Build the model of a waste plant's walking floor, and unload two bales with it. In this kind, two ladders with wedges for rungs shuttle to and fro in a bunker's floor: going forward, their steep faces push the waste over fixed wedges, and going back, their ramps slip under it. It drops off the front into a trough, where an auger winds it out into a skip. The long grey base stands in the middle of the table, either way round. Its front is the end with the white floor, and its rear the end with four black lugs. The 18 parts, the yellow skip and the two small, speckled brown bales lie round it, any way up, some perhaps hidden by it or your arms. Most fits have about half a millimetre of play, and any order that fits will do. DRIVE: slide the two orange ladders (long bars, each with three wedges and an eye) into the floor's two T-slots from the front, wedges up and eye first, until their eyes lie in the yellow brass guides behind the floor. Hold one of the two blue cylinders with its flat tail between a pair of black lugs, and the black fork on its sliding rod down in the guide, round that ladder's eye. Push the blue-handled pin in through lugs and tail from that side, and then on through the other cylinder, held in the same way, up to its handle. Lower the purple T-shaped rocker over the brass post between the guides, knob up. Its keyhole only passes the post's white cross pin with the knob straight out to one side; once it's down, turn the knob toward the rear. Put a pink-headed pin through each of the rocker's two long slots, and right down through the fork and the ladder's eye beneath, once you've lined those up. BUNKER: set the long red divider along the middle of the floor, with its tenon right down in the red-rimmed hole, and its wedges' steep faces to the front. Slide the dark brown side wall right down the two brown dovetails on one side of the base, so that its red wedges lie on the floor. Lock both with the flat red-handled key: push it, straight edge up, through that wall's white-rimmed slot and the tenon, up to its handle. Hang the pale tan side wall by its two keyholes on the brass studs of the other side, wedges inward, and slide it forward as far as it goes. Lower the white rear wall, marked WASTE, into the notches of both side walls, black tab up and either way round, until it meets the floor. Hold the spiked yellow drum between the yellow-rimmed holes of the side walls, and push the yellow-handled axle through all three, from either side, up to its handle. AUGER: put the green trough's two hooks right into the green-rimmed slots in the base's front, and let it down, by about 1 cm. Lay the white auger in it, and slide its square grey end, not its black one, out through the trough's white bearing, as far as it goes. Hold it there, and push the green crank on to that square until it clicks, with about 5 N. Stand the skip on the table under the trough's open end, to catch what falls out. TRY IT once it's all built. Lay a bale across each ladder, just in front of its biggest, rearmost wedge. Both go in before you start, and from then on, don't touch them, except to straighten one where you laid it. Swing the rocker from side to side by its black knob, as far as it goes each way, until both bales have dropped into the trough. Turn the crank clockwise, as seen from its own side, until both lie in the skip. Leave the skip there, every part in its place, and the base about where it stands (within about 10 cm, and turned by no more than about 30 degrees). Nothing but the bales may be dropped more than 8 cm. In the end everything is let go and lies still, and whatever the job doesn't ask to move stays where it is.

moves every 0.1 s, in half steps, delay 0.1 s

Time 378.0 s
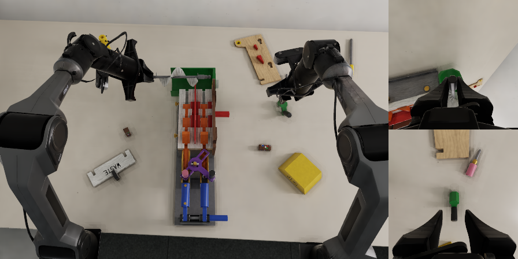C568 R564695355498600505598501520037 L465687370550584521502475597013

R500510508
R500508508
R500508508
R500506506
R500504504
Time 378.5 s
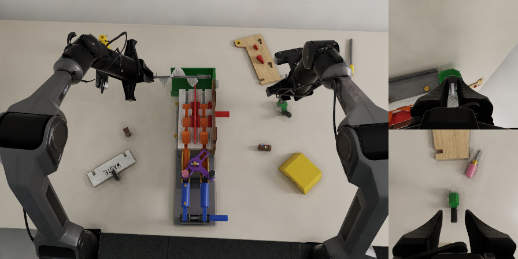C568 R564696356498600506598501519037 L465687370550584521502475597013

hold
hold
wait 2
R500516500498496498500
R500532500494494498500
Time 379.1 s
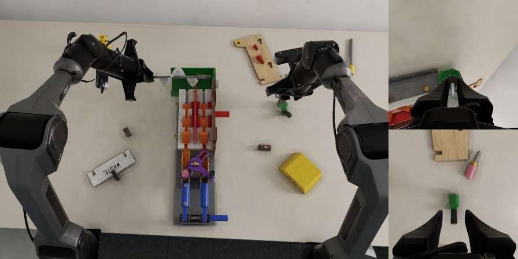C568 R565697356498600506598501519037 L465687370550584521502475597013

R500528500496494500500
R498526500496494500500
R496522502
R498518500
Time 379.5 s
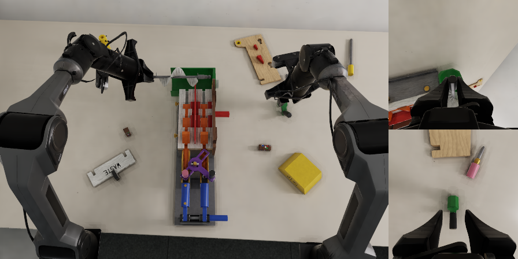C568 R565701356499600503598501520037 L465687370550584521502475597013

R496518500
R496516500
R496518500
R496518500
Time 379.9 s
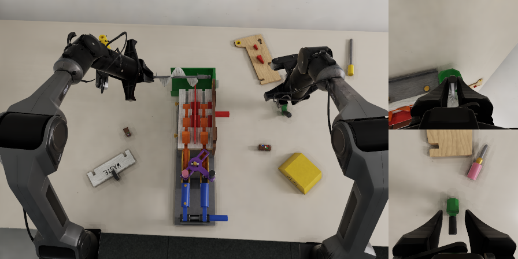C568 R565704356499600503598501520037 L465687370550584521502475597013

R496518498
R496518498
R494514498
R494508500
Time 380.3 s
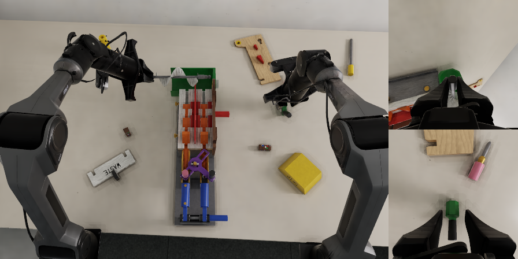C568 R565707356499600503598500520037 L465687370550584521502475597013

R494504498
R494502498
R494500498
R494500498
R494500498
